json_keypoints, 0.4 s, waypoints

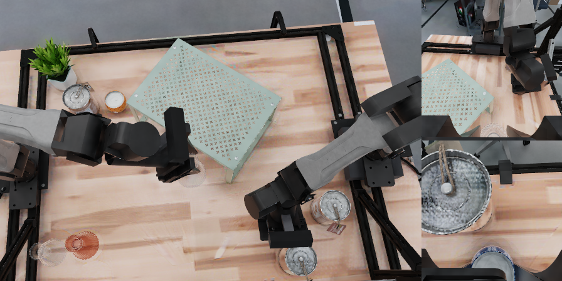R -167 -194 17, -52 0 -85, 1 100 -1, 60. L -57 8 247, 6 -84 -55, -100 -8 2, 38. Camera -267 -17 993, 32 -2 -95, -5 -100 0
{"right": {"points": [-104.9, -194.3, 119.9, -167.8, -234.3, 17.8, -166.7, -154.4, 17.0]}, "left": {"points": [-63.9, 108.2, 312.1, -85.6, 5.4, 247.3, -28.2, 10.2, 246.0]}}

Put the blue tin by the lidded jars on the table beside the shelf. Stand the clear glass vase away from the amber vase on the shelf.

{"right": {"points": [-87.1, -158.3, 158.0, -152.2, -191.6, 55.9, -148.4, -117.9, 56.1]}, "left": {"points": [20.1, 21.5, 346.9, 4.5, -82.7, 283.9, 56.2, -77.4, 283.8]}}
